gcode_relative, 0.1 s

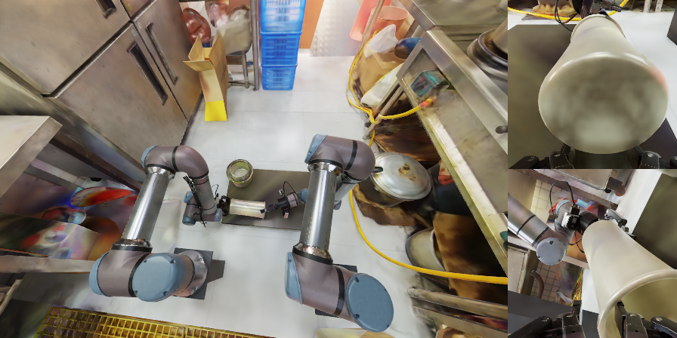R 342 16 157, -36 92 -15, 35 -2 -94, 38. L 361 224 80, 0 -79 -62, -100 0 0, 59. Camera 61 -18 1204, 48 10 -87, 9 -99 -6

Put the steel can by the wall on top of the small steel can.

T1 G91 G1 X-0.6 Y0.5 Z1.3 A0.0 B0.0 C0.0 S0.2
T2 G91 G1 X0.0 Y0.0 Z0.0 A0.0 B0.0 C0.0 S58.2
